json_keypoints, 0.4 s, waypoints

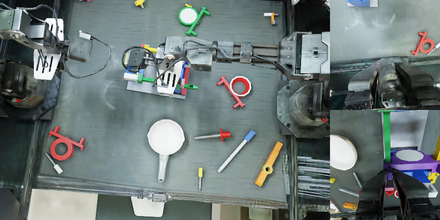R 30 -12 150, 0 -1 -100, 99 -11 0, 8. L 16 274 264, 1 -12 -99, -100 5 -2, 18. Camera -272 -11 1031, 23 1 -97, 7 -100 0
{"right": {"points": [30.9, -11.2, 270.5, 16.7, -10.3, 150.5, 44.3, -13.3, 150.4]}, "left": {"points": [15.2, 288.3, 382.9, -2.7, 274.8, 263.4, 35.5, 273.1, 264.0]}}

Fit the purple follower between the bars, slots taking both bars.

{"right": {"points": [30.6, -11.2, 268.5, 7.6, -9.3, 148.5, 53.4, -14.3, 148.5]}, "left": {"points": [15.8, 287.3, 383.1, -2.2, 274.8, 263.6, 36.0, 272.9, 264.2]}}
